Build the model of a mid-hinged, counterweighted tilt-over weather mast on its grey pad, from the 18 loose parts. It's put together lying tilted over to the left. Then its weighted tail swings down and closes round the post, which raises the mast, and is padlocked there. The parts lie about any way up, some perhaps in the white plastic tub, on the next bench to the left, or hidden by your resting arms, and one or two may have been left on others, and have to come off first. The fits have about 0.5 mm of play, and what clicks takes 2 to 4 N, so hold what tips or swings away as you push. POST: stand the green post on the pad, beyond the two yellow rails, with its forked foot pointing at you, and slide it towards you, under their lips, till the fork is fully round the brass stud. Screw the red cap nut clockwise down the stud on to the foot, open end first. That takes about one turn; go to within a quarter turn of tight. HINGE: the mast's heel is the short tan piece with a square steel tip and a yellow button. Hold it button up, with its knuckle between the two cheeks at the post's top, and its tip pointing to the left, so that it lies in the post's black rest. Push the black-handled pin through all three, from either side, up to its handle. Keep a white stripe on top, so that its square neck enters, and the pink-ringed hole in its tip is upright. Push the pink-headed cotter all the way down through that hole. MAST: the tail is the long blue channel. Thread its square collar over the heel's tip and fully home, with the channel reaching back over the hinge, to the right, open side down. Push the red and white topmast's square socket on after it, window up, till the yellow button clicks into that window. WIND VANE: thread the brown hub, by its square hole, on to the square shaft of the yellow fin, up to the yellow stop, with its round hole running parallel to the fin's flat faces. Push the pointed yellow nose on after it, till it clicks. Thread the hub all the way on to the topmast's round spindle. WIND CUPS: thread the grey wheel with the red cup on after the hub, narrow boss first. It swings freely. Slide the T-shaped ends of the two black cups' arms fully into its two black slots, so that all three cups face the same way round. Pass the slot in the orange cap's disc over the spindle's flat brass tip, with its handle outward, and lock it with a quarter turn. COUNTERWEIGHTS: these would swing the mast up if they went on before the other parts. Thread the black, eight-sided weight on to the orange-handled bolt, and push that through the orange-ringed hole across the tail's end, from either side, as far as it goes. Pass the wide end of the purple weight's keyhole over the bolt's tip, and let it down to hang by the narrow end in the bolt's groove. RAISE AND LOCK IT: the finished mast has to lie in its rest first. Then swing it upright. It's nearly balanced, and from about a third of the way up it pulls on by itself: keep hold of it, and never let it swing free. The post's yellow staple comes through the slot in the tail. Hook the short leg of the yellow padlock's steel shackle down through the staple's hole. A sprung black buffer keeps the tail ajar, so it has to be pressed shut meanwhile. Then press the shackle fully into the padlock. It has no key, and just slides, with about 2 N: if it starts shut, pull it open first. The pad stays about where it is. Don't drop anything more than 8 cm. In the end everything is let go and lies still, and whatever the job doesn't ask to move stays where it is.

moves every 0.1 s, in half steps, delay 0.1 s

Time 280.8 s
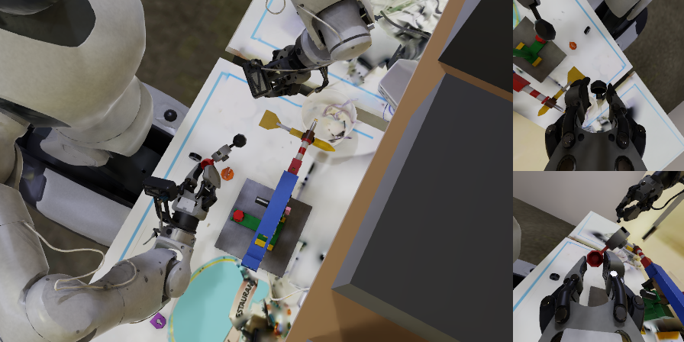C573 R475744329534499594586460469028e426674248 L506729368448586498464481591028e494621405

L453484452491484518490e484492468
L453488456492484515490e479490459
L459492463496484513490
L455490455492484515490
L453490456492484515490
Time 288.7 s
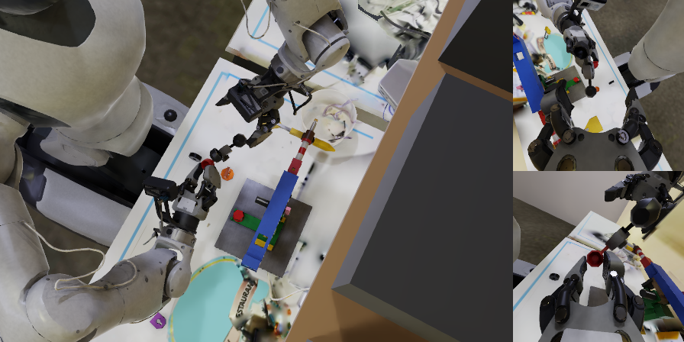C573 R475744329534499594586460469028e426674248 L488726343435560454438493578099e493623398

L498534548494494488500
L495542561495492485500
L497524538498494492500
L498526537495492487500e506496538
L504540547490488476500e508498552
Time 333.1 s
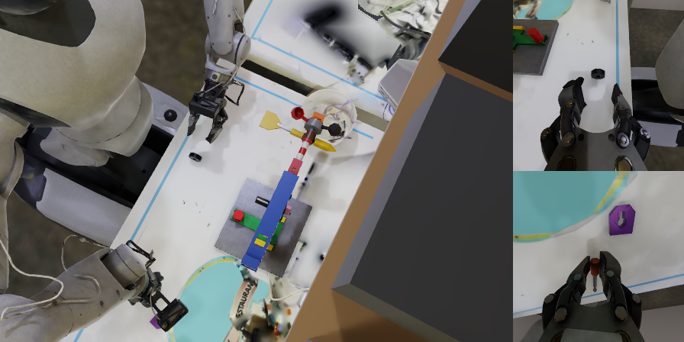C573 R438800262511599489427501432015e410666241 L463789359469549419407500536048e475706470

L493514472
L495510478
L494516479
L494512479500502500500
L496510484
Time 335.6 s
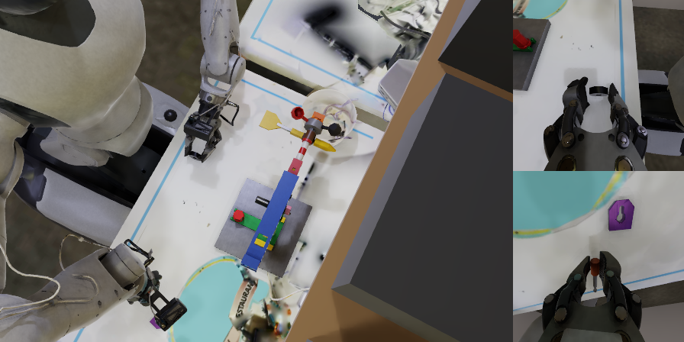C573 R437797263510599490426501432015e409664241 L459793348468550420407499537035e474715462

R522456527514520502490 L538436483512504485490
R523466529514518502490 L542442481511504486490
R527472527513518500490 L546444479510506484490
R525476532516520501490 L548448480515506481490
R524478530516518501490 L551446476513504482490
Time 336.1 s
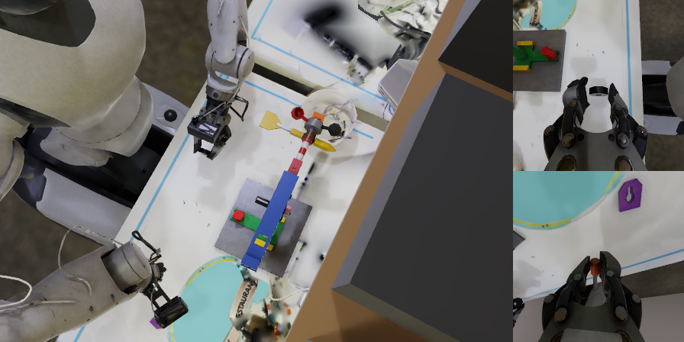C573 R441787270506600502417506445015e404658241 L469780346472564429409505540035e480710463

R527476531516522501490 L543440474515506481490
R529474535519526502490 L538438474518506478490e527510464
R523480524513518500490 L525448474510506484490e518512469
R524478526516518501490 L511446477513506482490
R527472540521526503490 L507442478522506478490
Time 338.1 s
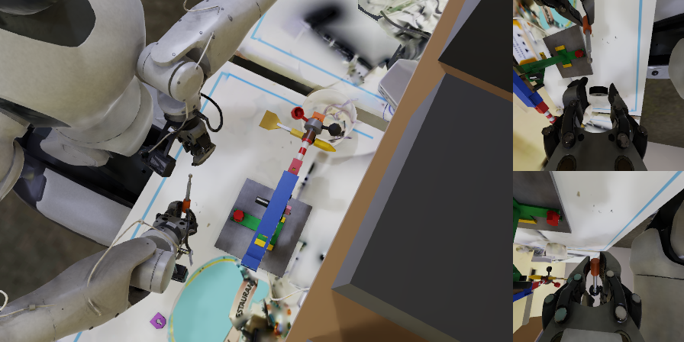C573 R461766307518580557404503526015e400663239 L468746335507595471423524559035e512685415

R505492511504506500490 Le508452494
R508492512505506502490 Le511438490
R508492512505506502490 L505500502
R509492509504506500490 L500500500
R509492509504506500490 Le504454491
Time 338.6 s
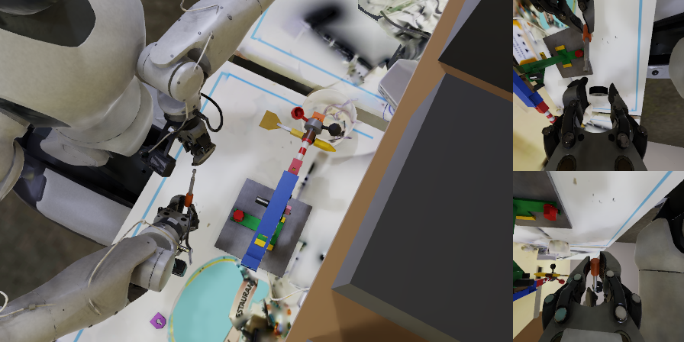C573 R462764310521577560405501532015e400664239 L468746335507595471423524559035e513679414

R504494507 Le505454493
R502496504 L505500502
hold
hold
hold
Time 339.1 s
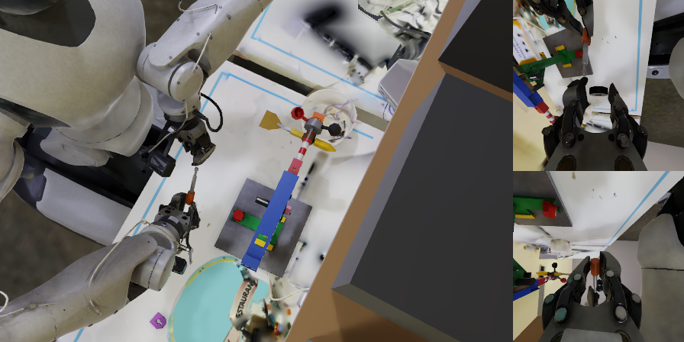C573 R463764311522576561406500534015e400664239 L468746335507595471423524559035e513675413

hold
hold
hold
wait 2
L502490486501498502490
L503480471
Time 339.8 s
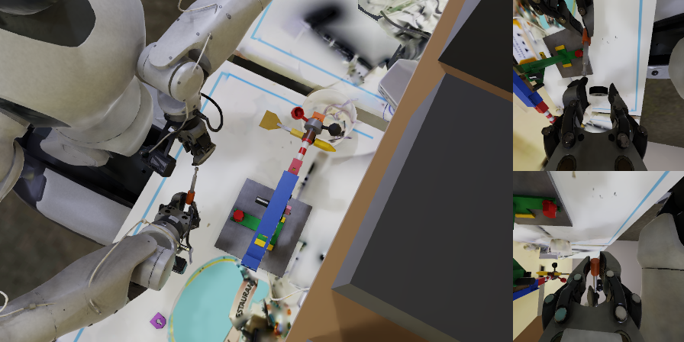C573 R463764311522576561406500534015e400664239 L468746334506596471423523559035e513674412

L508478467497496499490
L505484475e499462476
L503490483500498500490e498454479
L509492487
L506494490
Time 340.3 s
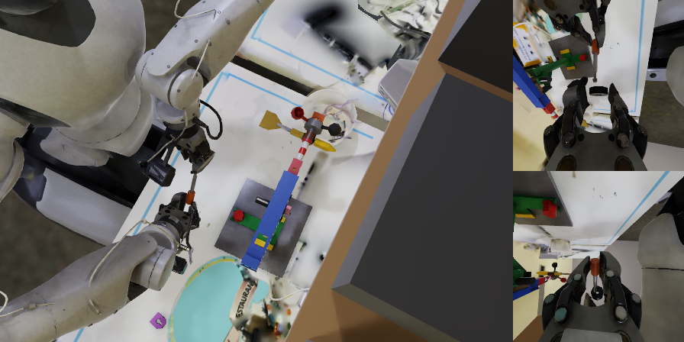C573 R463763311522576561406500534015e400664239 L468742329506595471421523558035e513668407

L502500490
L501506488e496480484
L499508489e495478482
L504504496
hold
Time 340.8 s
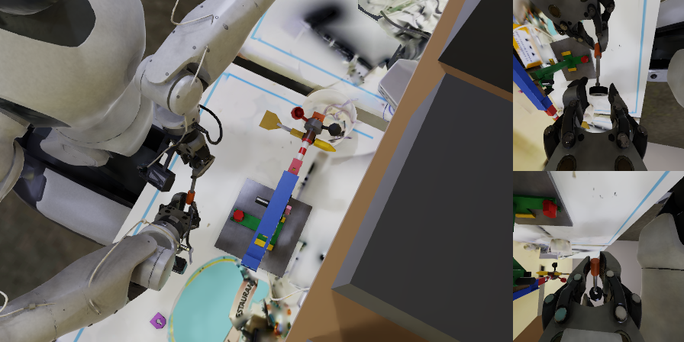C573 R463763311522576561406500534015e400664239 L468743326506595471421523558035e512665404

hold
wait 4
L500504496502498499490
L499508494
L496510493
L496512493
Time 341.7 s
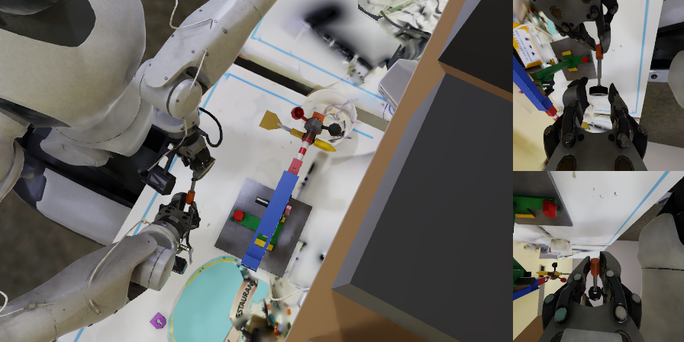C573 R463763311522576561406500534015e400664239 L468744325507596472421523557035e512665402

L497508495e496490488
L497508495e496488488
L498508492
L497506495
hold
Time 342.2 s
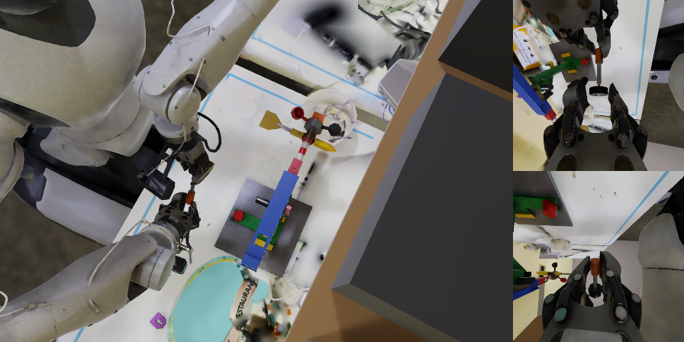C573 R463763311522576561406500534015e400664239 L467746324507596472421523557035e511664399

hold
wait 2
L499506494497506495490
L497512490495510491490
L495514491496514488490
L494514492496514488490
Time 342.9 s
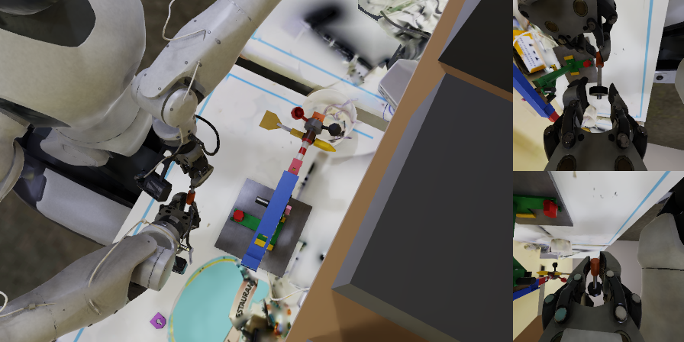C573 R463763311522576561406500534015e400664239 L467747322510595469425527560035e510664397

L495514489495518485490
L495516489494520483490
L495518489494520483490
L495518489496520484490
L495516489497512490490
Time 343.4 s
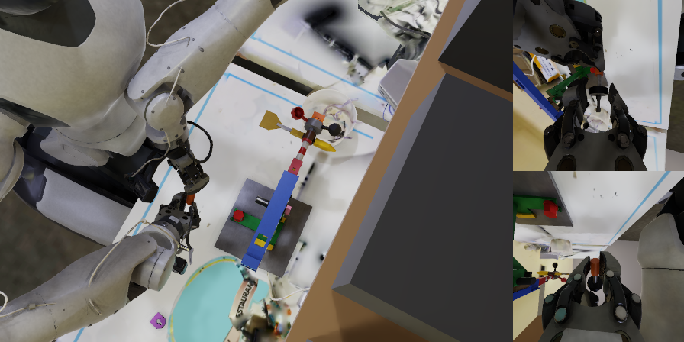C573 R463763311522576561406500534015e400664239 L465752319517591462440540569035e508664391

L495514491
L498512492
L498510492
L498508496
L498508496
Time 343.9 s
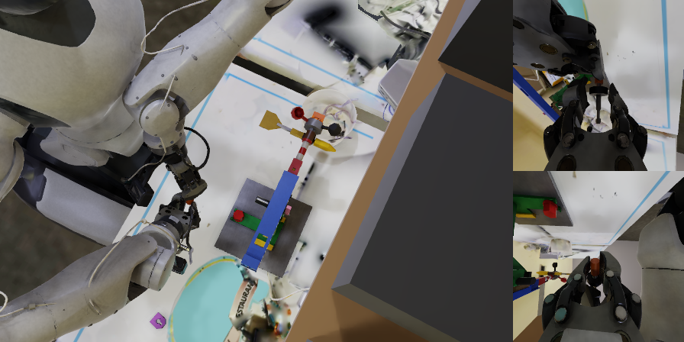C573 R463763311522576561406500534015e400664239 L464754316518590460444542571035e507664388

L499510494
L499508494
L499504498
hold
hold
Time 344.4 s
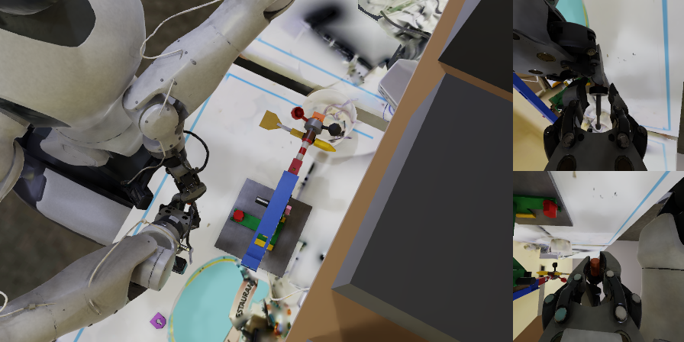C573 R463763311522576561406500534015e400664239 L464756315518590460444542571035e506665387

hold
L501500502502500499514
L501500502502500499509
L501500502500500500507
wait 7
L496478509
L492454520
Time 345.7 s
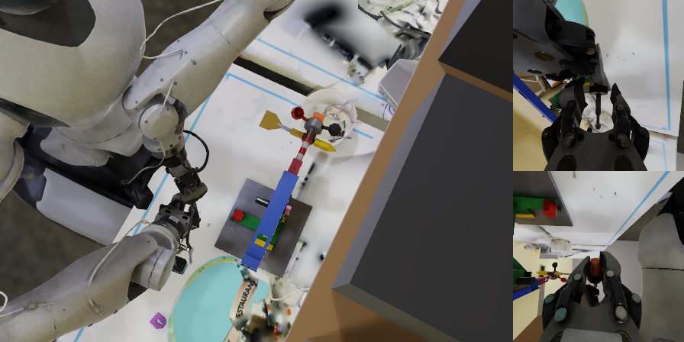C573 R463763311522576561406500534015e400664239 L464755316518590461444542571043e506665387

L496434513496498504509
L503430505493498508509
R511492472496492496490 L521440485488496517506
R522486446490486489490 L535452467485494523500
R529486447492490488490 L537470472488492517500
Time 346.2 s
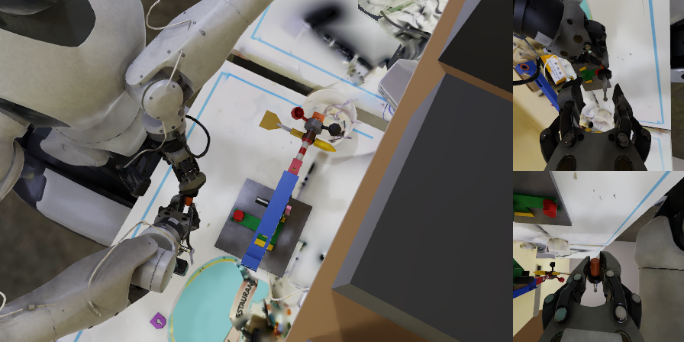C573 R464763309521577561404503529015e399663239 L465741317510589456439540568052e510660397

R527484448493490490490 L529476478490492516500e512522541
R532482439490486489490 L526476476491494518500e512526541
R539480431488484486490 L532472470489494519500
R527486452493490490490 L521480480491496513500
R527486452492490493490 L524482481491494513500
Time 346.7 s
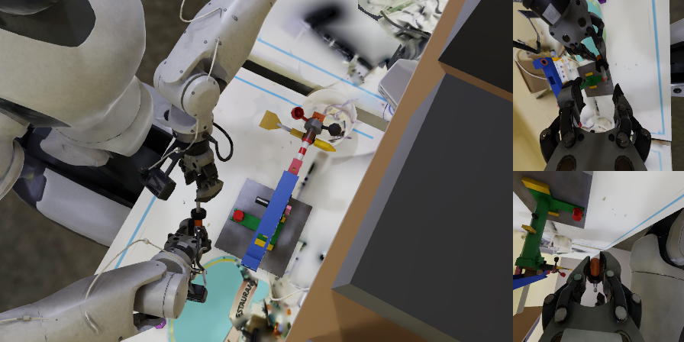C573 R470759295521579558402514516015e398661239 L472735310499586448430536562052e513664408

R532482443488484490490 L524478477491494518500
R542478432487482487490 L536474473489492519500
R527484455492488493490 L524482481493496513500
R528486454492490493490e522478509 L525486483493496513500
R533484445490484489490e531474513 L527484478491496518500
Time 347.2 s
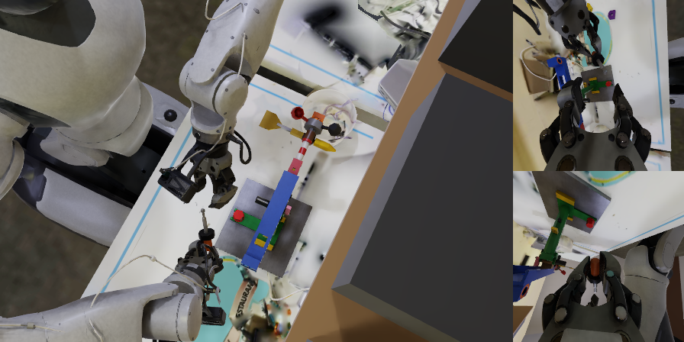C573 R477755283519582554402521502015e400658240 L478730305489581442424531557052e513666414

R542482432486482489490 L537484477490492521500
R530488453490490494490 L526490485493494513500e500524513
R532488457492490493490 L527496486493494513500e500528513
R536484448489484492490 L531496482491496518500
R544480437486482489490 L544496480489494519500
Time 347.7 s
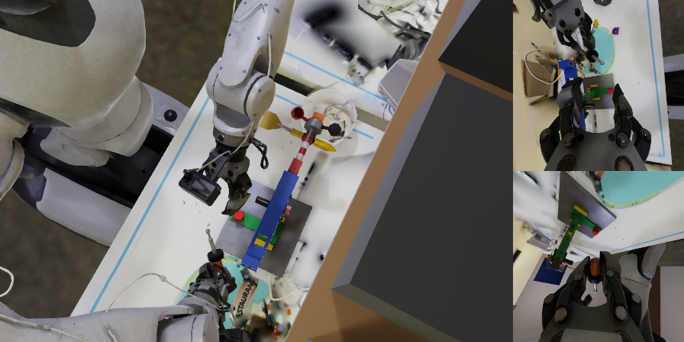C573 R484751270518585550405528487015e407654242 L484727301480574435418524552052e513671417

R533486459491488491490 L529498486493494513500
R533490459492488493490e535490516 L528506488494494514500
R538488452490484494490e546494519 L533508486491496518500
R545484439483482493490 L546514485490494521500
R534490460488488495490 L533508490494494514500
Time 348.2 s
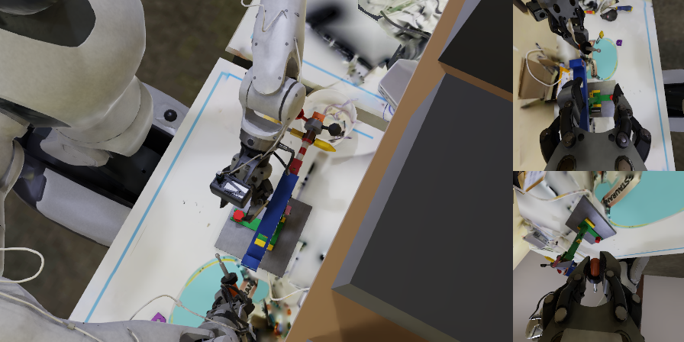C573 R493747258517588545410533470015e416653246 L492728297472564429413515548052e513676419

R535490462491490496490 L535518494495494512500
R544488453490484494490 L538522490491496518500
R553484444485482492490 L549534491492494520500e492548497
R536492464488488495490 L532524493495496512500e494538496
R538492469490486494490 L527524495495496512500
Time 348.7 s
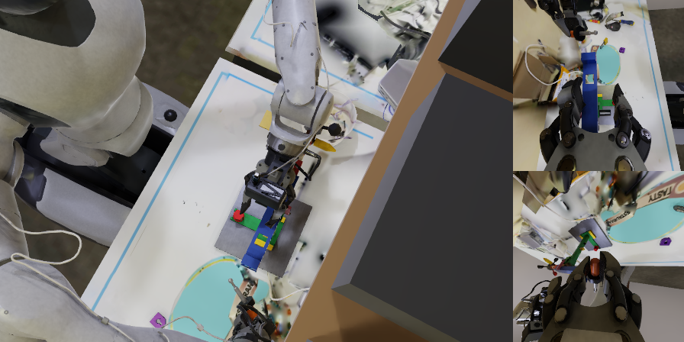C573 R503744247517591539417534456015e426656251 L502733295466555424410506544052e512683419

R550488461487480491490 L529526494494496514500
R553488462487482491490 L534532496495494512500
R556490478487478488490 L519516497496498506500
R565490487485472483490 L506504499
R563492522488470481490
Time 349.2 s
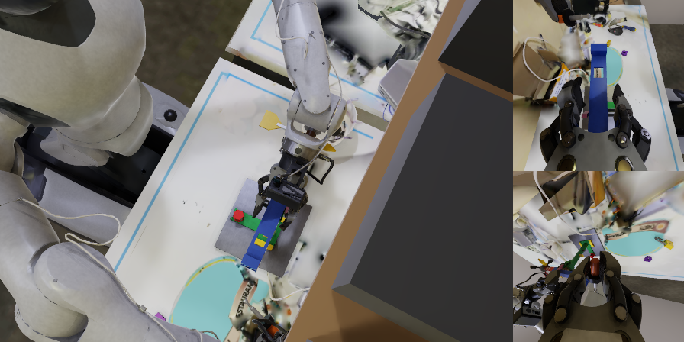C573 R515741239518593533431536437015e437662257 L507738294464549421409500542052e511688418

R554498549492472479490
R534500541495480487490
R523498545497484490490
R525498550498484487490
R520498553501484488490
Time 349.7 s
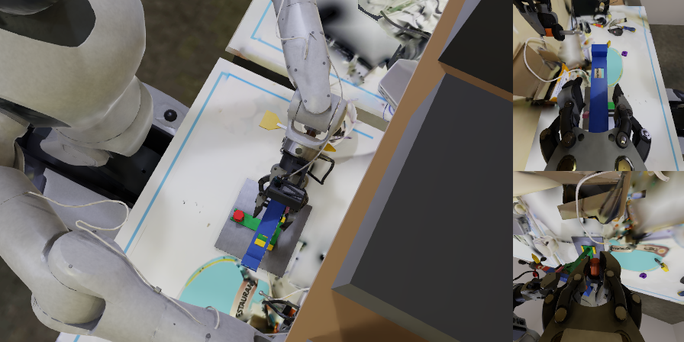C573 R525741249525592531450540423015e441662261 L507738294464549421409500542052e511688418

R515498539500488491490
R511498530499492494490
R506496526499494494490
R502496521500494496490e487494488
R499496516e487496488
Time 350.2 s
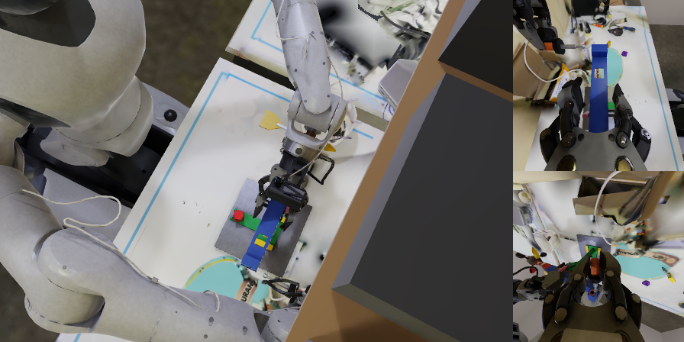C573 R528741258527590533460542419015e440659261 L507738294464549421409500542052e511689418

R501498515502498495490
R497500513
R498496510499498498490
R501496511498498496490
R500496509
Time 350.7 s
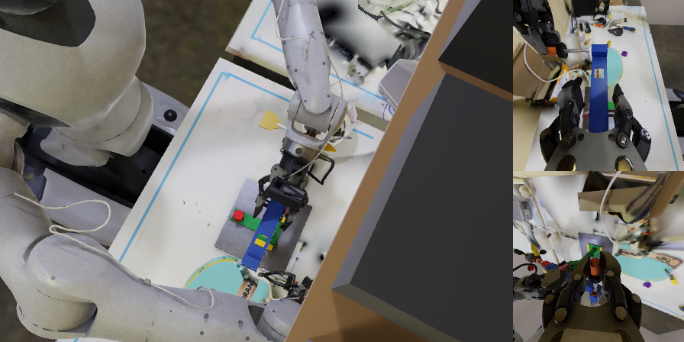C573 R527741262529590534463543418015e438658259 L507738294464549421409500542052e511689418

R499496503
R500496496
R502498495
R503498496
R503498496
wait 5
